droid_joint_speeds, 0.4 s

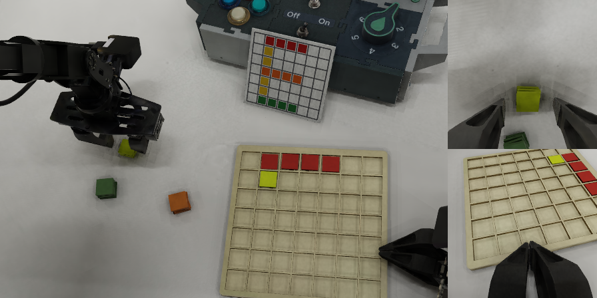R joints 9 43 67 -54 -67 -21, 190 -93 18, 23 81 -54, 96 -28 -1, 0. L joints -2 24 31 0 33 9, 342 279 23, 0 0 -100, -19 -98 0, 47. Camera 0 4 729, 42 16 -89, 7 -99 -14

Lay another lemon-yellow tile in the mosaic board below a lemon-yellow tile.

[-0.01, 0.00, 0.00, 0.00, 0.00, 0.00, 1.00, 0.00, 0.00, 0.01, 0.00, -0.01, -0.01, 0.34]
